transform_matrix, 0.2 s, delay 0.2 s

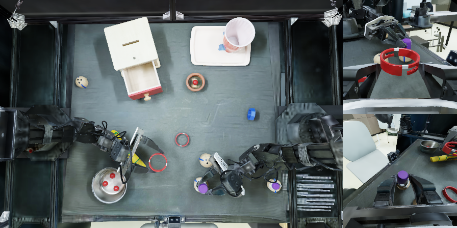R -187 -101 71, -56 75 -34, 80 60 0, 32. L -95 51 103, -42 -90 -14, -91 42 0, 56. Camera 3 -6 849, 8 1 -100, 0 -100 -1
right matrix: -0.200 0.802 -0.563 -0.187 0.275 0.597 0.754 -0.101 0.941 -0.004 -0.340 0.071; gripper: 0.032
left matrix: -0.053 -0.906 -0.419 -0.095 -0.125 0.423 -0.898 0.051 0.991 0.004 -0.136 0.103; gripper: 0.056

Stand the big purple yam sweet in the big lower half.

right matrix: -0.206 0.803 -0.560 -0.186 0.268 0.597 0.757 -0.100 0.941 0.006 -0.338 0.059; gripper: 0.000
left matrix: -0.053 -0.906 -0.419 -0.095 -0.125 0.423 -0.898 0.051 0.991 0.005 -0.136 0.103; gripper: 0.016
